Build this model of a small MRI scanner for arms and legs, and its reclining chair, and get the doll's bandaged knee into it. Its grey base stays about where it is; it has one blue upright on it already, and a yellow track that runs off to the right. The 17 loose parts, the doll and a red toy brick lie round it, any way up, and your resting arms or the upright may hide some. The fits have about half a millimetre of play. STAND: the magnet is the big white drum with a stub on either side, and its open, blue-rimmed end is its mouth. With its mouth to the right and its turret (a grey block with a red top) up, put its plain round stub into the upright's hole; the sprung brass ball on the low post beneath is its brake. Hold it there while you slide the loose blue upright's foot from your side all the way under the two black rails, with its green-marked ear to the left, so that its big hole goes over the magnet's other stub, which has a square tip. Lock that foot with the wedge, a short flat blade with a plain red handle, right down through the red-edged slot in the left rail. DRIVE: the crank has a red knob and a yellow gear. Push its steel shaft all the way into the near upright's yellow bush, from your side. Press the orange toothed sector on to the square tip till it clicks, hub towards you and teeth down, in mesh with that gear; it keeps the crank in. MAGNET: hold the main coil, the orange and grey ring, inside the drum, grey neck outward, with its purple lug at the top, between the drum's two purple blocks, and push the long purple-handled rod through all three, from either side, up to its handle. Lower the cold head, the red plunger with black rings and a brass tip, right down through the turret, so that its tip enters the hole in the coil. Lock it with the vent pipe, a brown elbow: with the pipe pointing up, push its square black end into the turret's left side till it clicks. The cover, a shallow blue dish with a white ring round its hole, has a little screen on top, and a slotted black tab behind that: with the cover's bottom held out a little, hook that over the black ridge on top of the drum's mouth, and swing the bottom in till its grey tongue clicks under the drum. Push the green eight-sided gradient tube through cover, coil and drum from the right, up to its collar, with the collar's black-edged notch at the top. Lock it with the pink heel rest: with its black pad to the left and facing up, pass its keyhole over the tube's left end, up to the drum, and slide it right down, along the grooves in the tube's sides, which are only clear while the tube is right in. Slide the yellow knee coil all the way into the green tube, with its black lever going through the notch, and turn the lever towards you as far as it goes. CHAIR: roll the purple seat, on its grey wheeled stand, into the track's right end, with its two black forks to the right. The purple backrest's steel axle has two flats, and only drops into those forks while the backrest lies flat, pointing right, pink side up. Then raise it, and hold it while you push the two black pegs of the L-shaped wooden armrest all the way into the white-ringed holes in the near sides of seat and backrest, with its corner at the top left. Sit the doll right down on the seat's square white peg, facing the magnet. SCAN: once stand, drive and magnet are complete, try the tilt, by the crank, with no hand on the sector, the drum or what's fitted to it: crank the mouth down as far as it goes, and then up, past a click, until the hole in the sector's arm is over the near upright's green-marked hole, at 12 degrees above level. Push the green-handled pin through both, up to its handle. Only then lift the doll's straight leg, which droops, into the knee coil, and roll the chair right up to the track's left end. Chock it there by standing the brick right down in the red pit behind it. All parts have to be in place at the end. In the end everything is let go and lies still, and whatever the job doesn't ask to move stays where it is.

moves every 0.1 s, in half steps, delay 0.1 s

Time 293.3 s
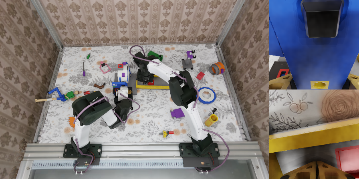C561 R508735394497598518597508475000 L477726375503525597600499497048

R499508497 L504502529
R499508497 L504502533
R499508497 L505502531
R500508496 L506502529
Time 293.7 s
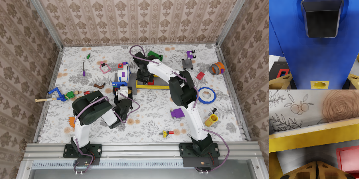C561 R508735395496598519597508476000 L477726376503525597600499497048

R501508494 L507502528
R501508494 L507502528
R501508494 L505502527
R501508494 L505502527
R503508495 L505502527
R501508494 L505502527
R501508494 L505502527
R501508494 L505502527
R501508494 L505502527
R501508494 L507502528
R503508495 L508502526
R503508495 L508502521
R501508494 L508502515
R501508494 L509502513
R501508494 L506502510
R501508494 L505502504
R503508495 L505502504
R501508494 L505502504
R501508494 L505502504
R501508494 L505502504
R501508494 L505502504
R503508495 L505502504
R503508495 L505502504
R501508494 L505502504
R501508494 L505502504
R501508494 L505502504
R501508494 L505502504
R501508494 L505502504
R501508494 L505502504
R503508495 L502502505
R503508495 L499502506
R501508494 L500502504
R501508494 L500502504500504500490
R503508495 L500502504
R503508495 L498502504499506502490
R501508494 L499502502497506501490
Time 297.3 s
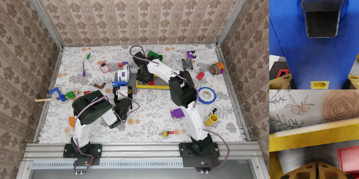C561 R508735395496598519597509476000 L477726376504524597600499496048

R501508494 L499502502497508501490
R503508495 L497502501497508501490
R503508495 L497502501497510501490
R501508494 L499504502497508501490
R503508495 L499504502
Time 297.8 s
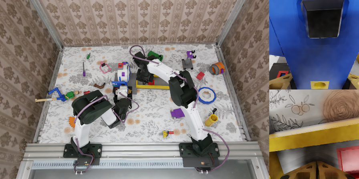C561 R508735395496598519597509476000 L477726376506524597600499494048

R503508495 L498504504
R501508494 L499504506
R501508494 L499504506
R503508495 L500502509
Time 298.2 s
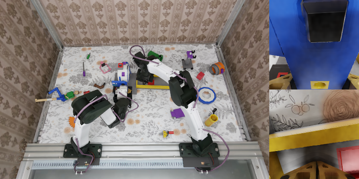C561 R508735395496598519597509476000 L477726377507525597600499493048

R501508494 L498504508
R501508494 L499502506
R503508495 L499502506
R503508495 L499504506
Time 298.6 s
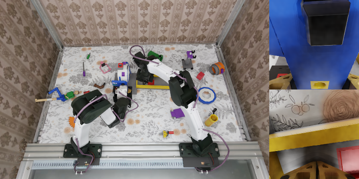C561 R508735395496598519597509476000 L477726377508525597600499492048

R501508494 L499504506
R501508494 L499504506
R501508494 L499504506
R503508495 L499504506
R503508495 L499502506
R501508494 L499504506
R501508494 L499502506
R501508494 L499504506
R501508494 L500504504
R501508494 L500502509
R501508494 L498502513499498502490
R503508495 L499502517
R503508495 L500502520
R503508495 L500502520497496501490
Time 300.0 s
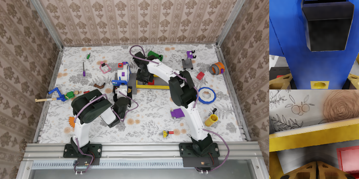C561 R508735395496598519597509476000 L477726378508525597600499492048

R501508494 L499502517
R501508494 L498502513
R501508494 L498502513
R503508495 L498502513
R503508495 L498502513
R501508494 L498502513
R501508494 L498502513
R501508494 L498502513
R501508494 L498502513
R503508495 L498502513
R503508495 L498502513
R501508494 L498502513
R501508494 L498502513
R501508494 L498502513
R501508494 L502502510
R503508495 L505502504499498502490
R501508494 L504502506500498500522
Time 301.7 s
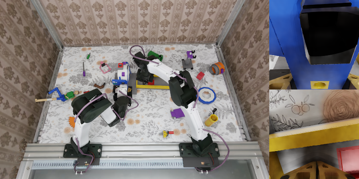C561 R508735395496598519597509476000 L477726379508525597600499492048

R501508494 L504502506500498500522
R503508495 L504502506499498502520
R501508494 L507484508
R501508494 L509476509506500496500
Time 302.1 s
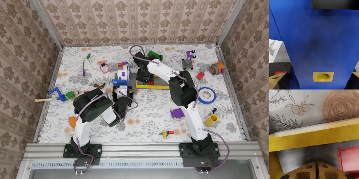C561 R508735395496598519597509476000 L476730379507528596600500492069

R503508495 L508476506506500496500
R503508495 L505474494505500498500
R501508494 L504472482505500498500
R501508494 L503470475506500496500
